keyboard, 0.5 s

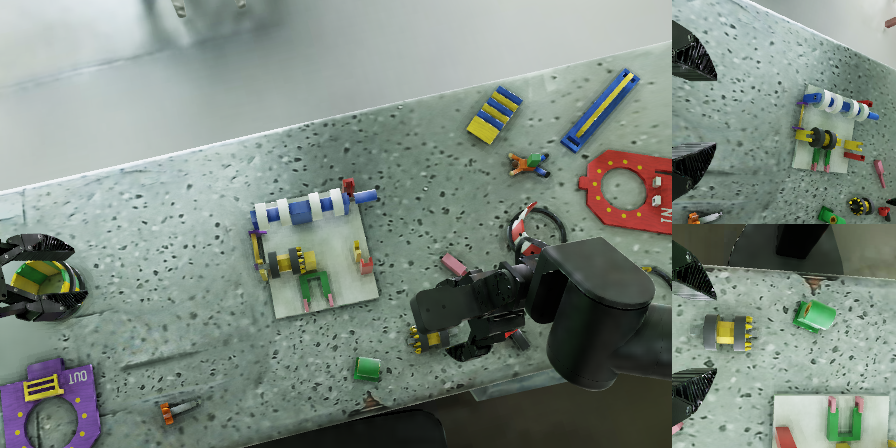R 166 928 148, -26 96 -6, -26 -1 97, 61. L -352 807 195, 52 82 24, 41 0 -91, 55. Camera 1018, 0 95 31, 100 0 0

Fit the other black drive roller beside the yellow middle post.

R> a4 f25 s5 e2
